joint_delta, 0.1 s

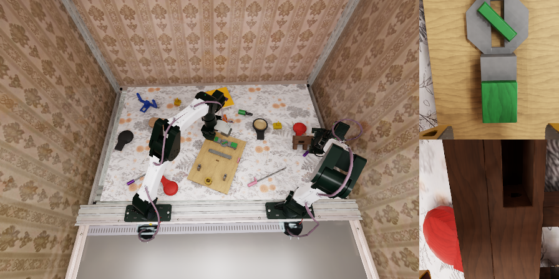R joints -35 88 43 -10 -17 67, 320 -471 61, 60 -7 -79, -79 9 -61, 65. L joints -36 134 120 -73 10 77, 360 9 73, -8 -17 -98, -92 39 1, 48. Camera -169 16 958, 49 2 -87, -1 -100 -3

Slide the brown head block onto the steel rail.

R488499520454494470501 L500500500500500500501
